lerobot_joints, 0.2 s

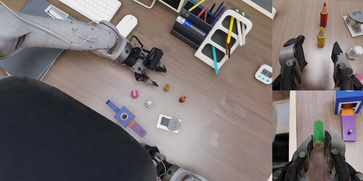R joints -28 -29 -36 -109 -53 -6 -19, 152 -70 43, 3 89 -46, 98 -11 -14, 19. L joints 22 -60 16 -67 45 -30 23, 410 -5 86, 5 -91 -42, -100 -5 -1, 45. Camera 194 -44 967, 15 9 -98, 54 -84 0
{"right_j1.pos": -27.9, "right_j2.pos": -29.0, "right_j3.pos": -36.1, "right_j4.pos": -108.5, "right_j5.pos": -53.3, "right_j6.pos": -6.1, "right_j7.pos": -19.1, "right_grip.pos": 15, "left_j1.pos": 21.6, "left_j2.pos": -59.6, "left_j3.pos": 15.6, "left_j4.pos": -67.0, "left_j5.pos": 45.5, "left_j6.pos": -30.3, "left_j7.pos": 23.4, "left_grip.pos": 38}

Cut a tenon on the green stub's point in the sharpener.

{"right_j1.pos": -29.5, "right_j2.pos": -30.0, "right_j3.pos": -36.3, "right_j4.pos": -105.7, "right_j5.pos": -54.2, "right_j6.pos": -5.8, "right_j7.pos": -22.8, "right_grip.pos": 0, "left_j1.pos": 21.8, "left_j2.pos": -59.7, "left_j3.pos": 15.8, "left_j4.pos": -67.0, "left_j5.pos": 45.8, "left_j6.pos": -30.5, "left_j7.pos": 23.4, "left_grip.pos": 38}
